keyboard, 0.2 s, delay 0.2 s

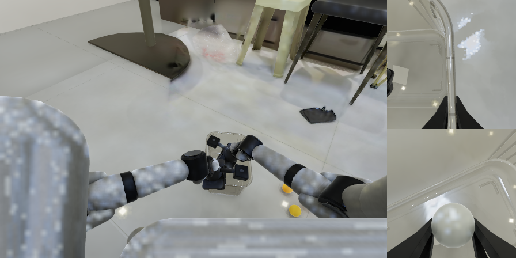R 114 699 468, -36 91 22, 52 0 85, 40. L 96 626 329, 35 94 4, -15 10 -98, 7. Base. Camera 744, 0 72 69, 100 0 0

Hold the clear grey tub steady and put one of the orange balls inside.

R> d2 f2 z14 L> x5
